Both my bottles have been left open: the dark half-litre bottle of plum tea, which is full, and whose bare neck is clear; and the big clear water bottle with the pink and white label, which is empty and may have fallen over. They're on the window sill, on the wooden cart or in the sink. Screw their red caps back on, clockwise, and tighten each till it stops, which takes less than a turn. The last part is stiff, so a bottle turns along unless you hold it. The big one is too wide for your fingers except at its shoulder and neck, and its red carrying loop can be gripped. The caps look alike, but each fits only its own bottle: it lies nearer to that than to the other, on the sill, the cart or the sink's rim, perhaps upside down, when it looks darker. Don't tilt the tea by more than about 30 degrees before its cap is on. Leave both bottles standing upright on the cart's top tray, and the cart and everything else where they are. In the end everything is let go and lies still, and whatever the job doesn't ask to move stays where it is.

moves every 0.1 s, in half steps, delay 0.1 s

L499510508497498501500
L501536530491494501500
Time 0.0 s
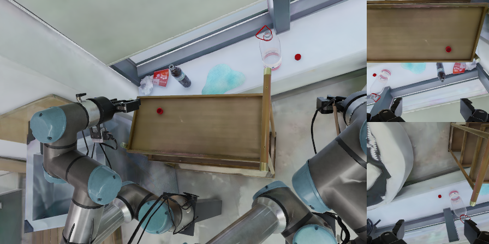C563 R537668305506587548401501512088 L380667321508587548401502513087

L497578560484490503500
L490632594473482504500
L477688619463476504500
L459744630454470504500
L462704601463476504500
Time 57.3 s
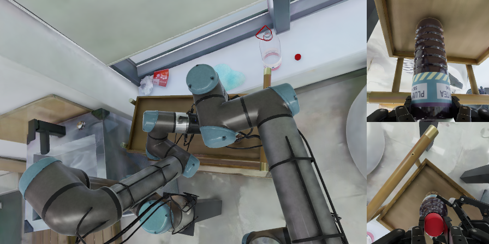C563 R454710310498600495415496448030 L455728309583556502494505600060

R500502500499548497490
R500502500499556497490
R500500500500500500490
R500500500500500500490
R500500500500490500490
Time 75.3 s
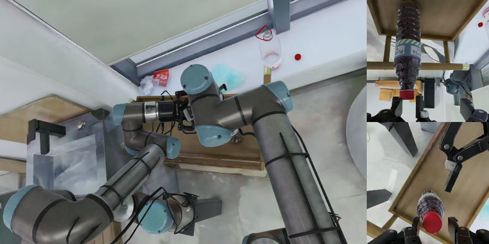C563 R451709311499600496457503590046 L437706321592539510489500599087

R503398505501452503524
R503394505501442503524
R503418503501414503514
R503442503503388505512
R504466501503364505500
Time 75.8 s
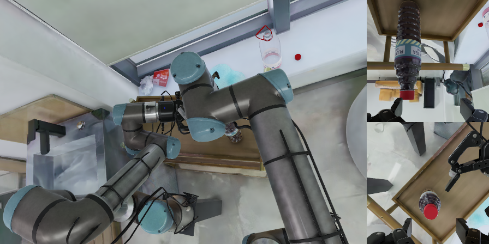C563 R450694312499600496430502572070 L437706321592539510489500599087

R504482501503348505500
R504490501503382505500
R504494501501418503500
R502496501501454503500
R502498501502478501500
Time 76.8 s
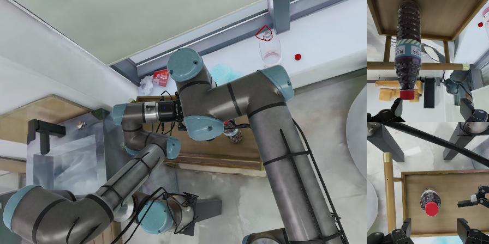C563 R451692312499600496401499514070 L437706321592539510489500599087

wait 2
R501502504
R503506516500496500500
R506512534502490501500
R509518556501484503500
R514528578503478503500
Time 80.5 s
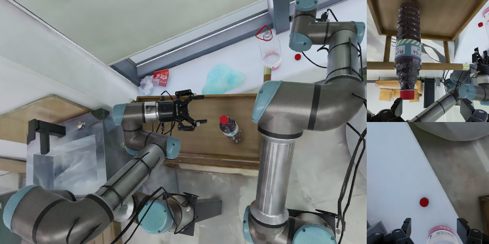C563 R526787414499600507471506404070 L437706321592539510489500599087

R504508501
R500504500
hold
hold
hold
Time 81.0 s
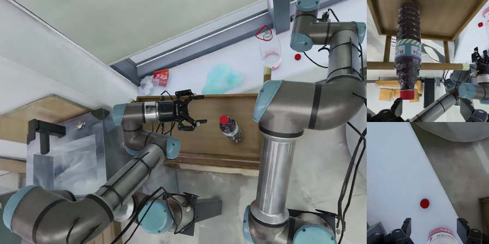C563 R526788415499600507473506404070 L437706321592539510489500599087

hold
R500520506501494498500
R499570523501478498500
R495634540501458496500
R491690552502440494500
R487718552502430494500
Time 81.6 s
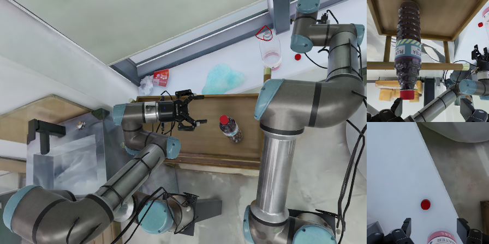C563 R527798418499600507484506402070 L437706321592539510489500599087

R482696540502438494500
R485642527501454496500
R489588515501472498500
R491546509501484498500
R492520506500492500500
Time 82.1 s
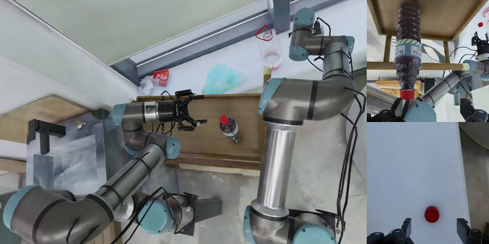C563 R526822422499600507509507401070 L437706321592539510489500599087

R492508504
R493502502
R493500502
R496498501
hold
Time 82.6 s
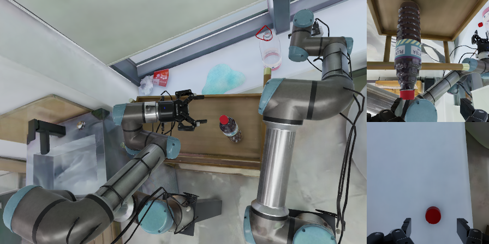C563 R525823423499600507511507401070 L437706321592539510489500599087

hold
hold
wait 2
R502508501500502500492
R502516501500500500492
R502524501500500500492
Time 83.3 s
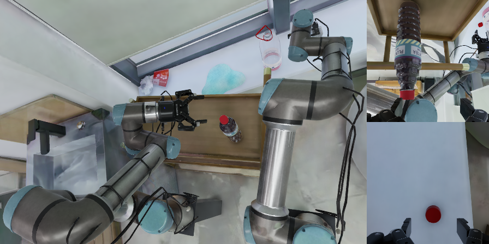C563 R525823423498600507511507401070 L437706321592539510489500599087

R502524501
R502526501500500500492
R502526501500500500494
R502526501500500500494
R502526501500500500494
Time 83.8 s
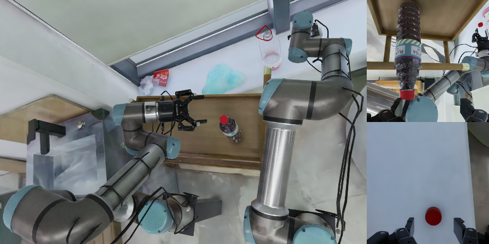C563 R525826423498600507511507401057 L437706321592539510489500599087

R502522501
R502520501
R502520501
R502518501
R502518501
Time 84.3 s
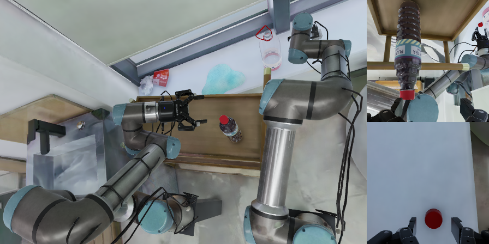C563 R525829423498600507511507401056 L437706321592539510489500599087

R502516501
R502516501
R502514501
R502514501
R502512501
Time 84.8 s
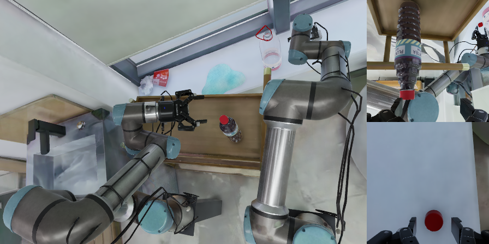C563 R525831423498600507511507401056 L437706321592539510489500599087

R503512499
R503512499
R503512499
R502512501
R502512501
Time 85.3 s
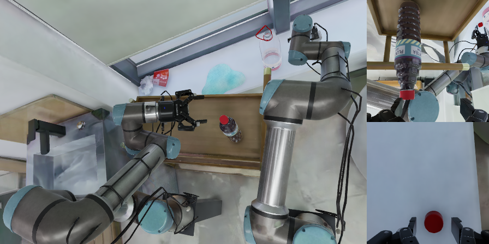C563 R525832423498600507511507401056 L437706321592539510489500599087

R502512501
R502512501
R502512501
R503510499500500500460
R503508499500500500460
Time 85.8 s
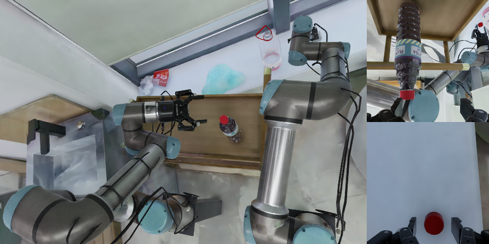C563 R525833423498600507511507401056 L437706321592539510489500599087

R503506499500500500460
R503504499
R503504499500500500460
R503504499500500500469
R503504499500500500469
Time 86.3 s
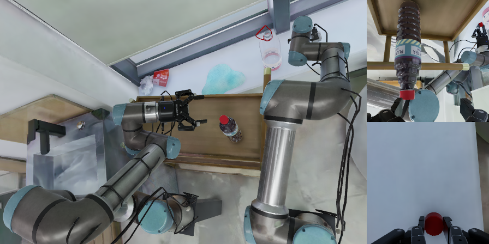C563 R525834423498600507511507401031 L437706321592539510489500599087

R501502498500500500469
R501502498
R501502498
R501502498
R501502498
R501502498
R503502499
R501502498
R503502499
R501456496
R503410492
R500500500
R500500500
R500522500
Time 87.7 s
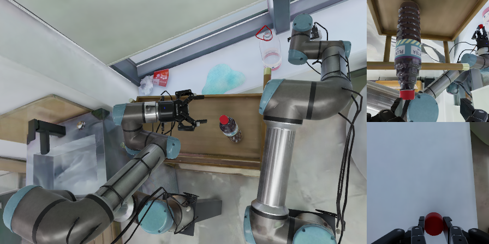C563 R525830423498600507511507401031 L437706321592539510489500599087

R501522498
R501512498
R500506500
hold
hold
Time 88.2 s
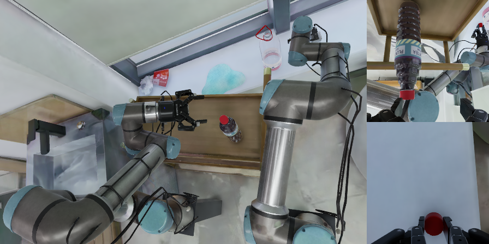C563 R524833422498600507511507401031 L437706321592539510489500599087

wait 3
R501452498
R501406496
R498362493498494499490
R494332494498490499490
R486320491498482499490
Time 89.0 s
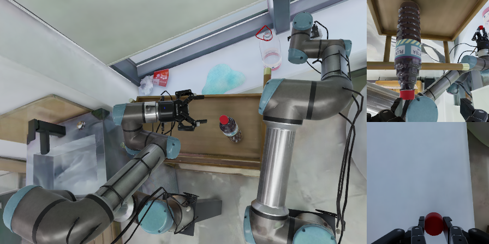C563 R524822422498600506512506401031 L437706321592539510489500599087

R487358494499484497490
R479356493499478497490
R471352492497474497490
R467338491497468497490
R463324490497464497490
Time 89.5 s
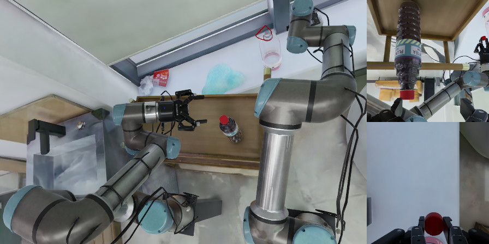C563 R522799421499600505522505403031 L437706321592539510489500599087

R471362492497472497490
R469358492499472497490
R462360494499472497490
R454352493498470499490
R436358489496468499490
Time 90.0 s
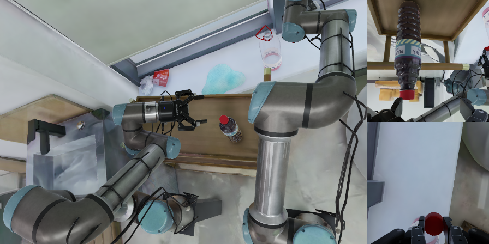C563 R517777420499600503537503407031 L437706321592539510489500599087

R422366489496468499490
R408382486496470499490
R398394485499470497490
R390402482499472497490
R386406483498472499490
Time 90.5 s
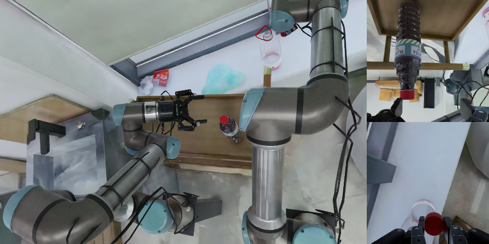C563 R505760418499600501551501414031 L437706321592539510489500599087

R384408482498472499490
R384410482498472499490
R411430487498480499490
R438450490500486500490
R464470494500492500490
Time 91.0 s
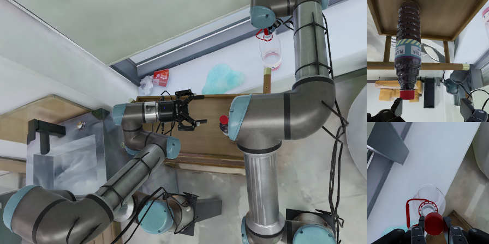C563 R490748416500600499562500421031 L437706321592539510489500599087

R480482497
R488488498
R492490499
R496492501
R498496499
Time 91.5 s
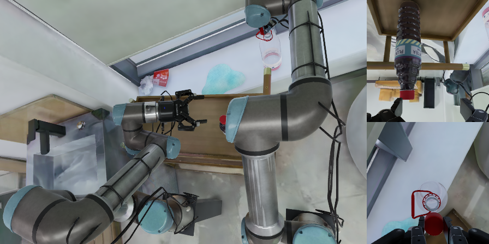C563 R487746415500600499563500422031 L437706321592539510489500599087

hold
hold
hold
hold
hold
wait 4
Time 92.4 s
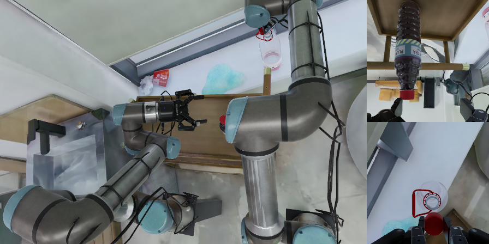C563 R487746415500600500563500423031 L437706321592539510489500599087

L504500508
L512500534
L525500571
L538502618
L554512666
L568528706
L580550740
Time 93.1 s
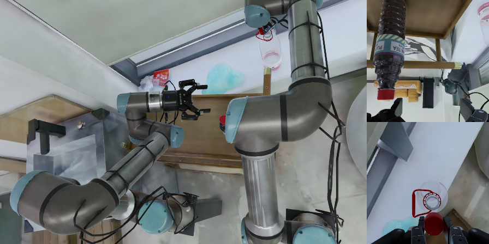C563 R487746415500600500563500423031 L442706336592539510489500599087

L564546692
L570568707
L576594720501498498500
L562582675
L569610692
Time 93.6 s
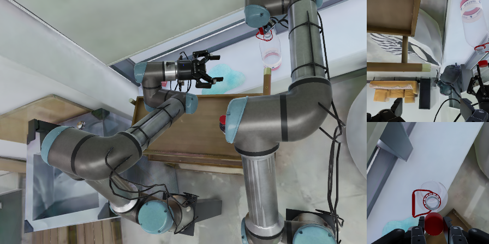C563 R487746415500600500563500423031 L453716369592539510489500599087

L572638695
L558616654
L561642659
L560660655
L561682653
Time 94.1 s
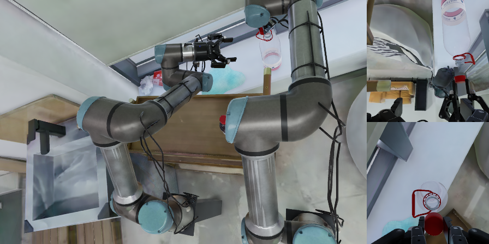C563 R487746415500600500563500423031 L463734395592538511489500599087

L558690642501500498500
L551682618
L541658592
L530620563
L519580538
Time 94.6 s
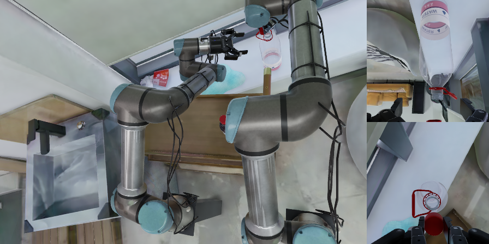C563 R487746415500600500563500423031 L470758412592538511488500599087

L512548521
L507526511
L504512506
L501506503
hold
